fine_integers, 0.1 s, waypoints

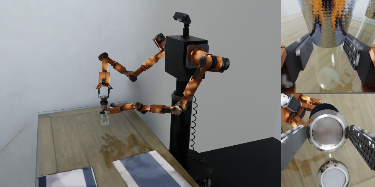R 548 -241 221, 16 40 -90, 93 -36 1, 64. L 562 -219 108, 63 -70 -34, -74 -67 0, 42. Camera 940 1680 956, -32 -88 -34, -94 34 0
54842,-24068,22083,-23467,-16116,-5390,6407,56223,-21866,10849,20524,-9108,14397,4209

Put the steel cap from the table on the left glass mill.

54939,-23687,21835,-23468,-16095,-5353,2331,56219,-21872,10849,20591,-8952,14362,0
